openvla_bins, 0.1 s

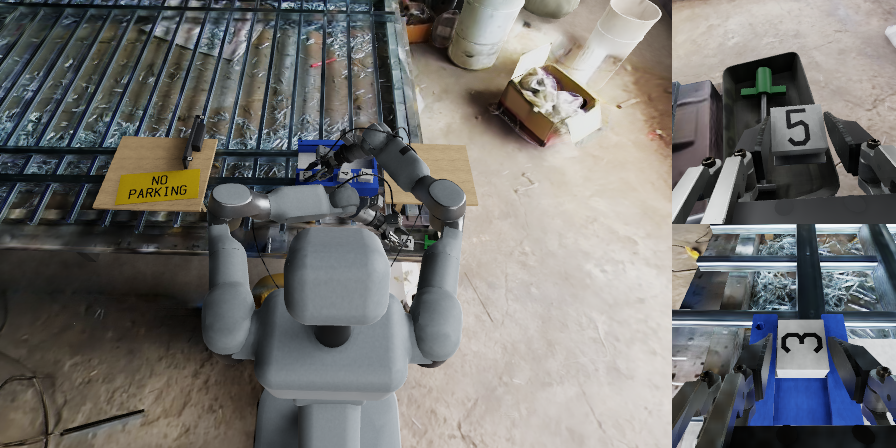R -107 -176 1333, -79 33 52, -1 -86 52, 48. L 246 57 1292, 73 45 51, -16 84 -51, 43. Camera 1206, 3 -51 -86

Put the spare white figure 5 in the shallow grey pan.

128 128 128 128 128 128 124 129 131 133 129 126 130 0
